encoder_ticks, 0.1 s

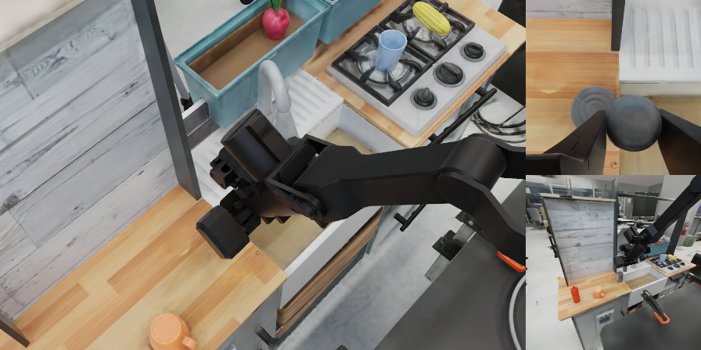R joints 9 132 81 -4 3 4, 523 74 239, 55 4 -83, 7 -100 0, 24. Camera 223 315 966, 37 -34 -86, -68 -73 0
2149,3555,2964,1997,2078,2095,24

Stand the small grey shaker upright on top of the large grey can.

2178,3570,3004,1982,2091,2113,0
